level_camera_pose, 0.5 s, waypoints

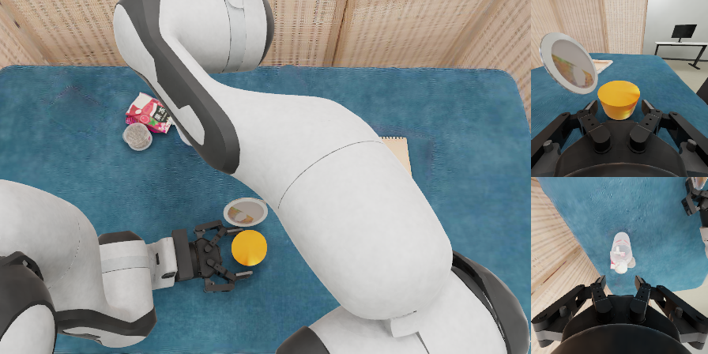R -169 586 453, -39 91 12, -30 0 -95, 59. L -45 829 155, 91 34 21, 23 0 -97, 85. Camera 858, 0 93 37, 100 0 0
R458646363461591512470500405059 L489707289591534521523500403085

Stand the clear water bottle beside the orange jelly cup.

R458656363461591512470500404059 L475696285591535523525500403085
